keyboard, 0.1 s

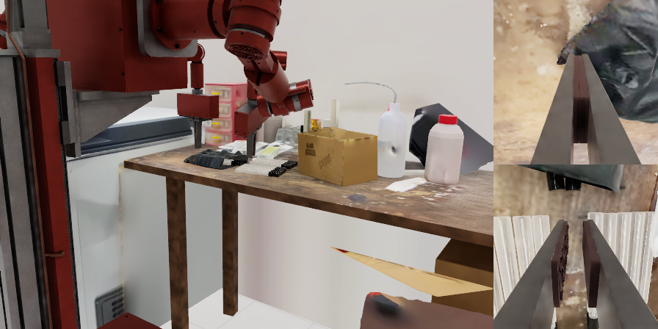R 14 288 1402, -4 95 30, 43 -26 86, 9. L -164 283 1515, -1 100 0, 73 0 -68, 0. Camera 335, 0 23 97, 100 0 0

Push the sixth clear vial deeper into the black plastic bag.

R> d2 r5 s1 x1 L> a1 r6 w1
